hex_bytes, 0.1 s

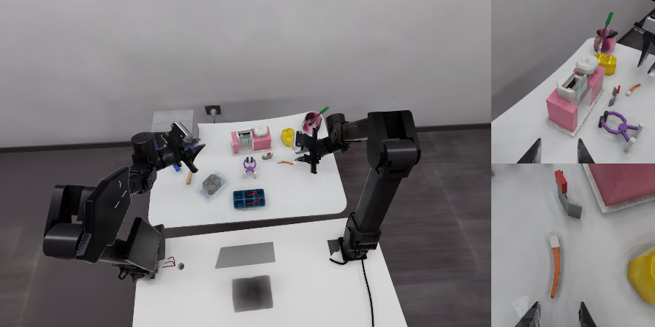R 182 876 483, -62 77 13, 14 -5 99, 26. L -158 725 448, 71 35 61, 65 0 -76, 22. Camera 931, -1 89 46, 100 2 0

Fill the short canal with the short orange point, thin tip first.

7EE8057FC7F8803815B1B800800800800800800BC6
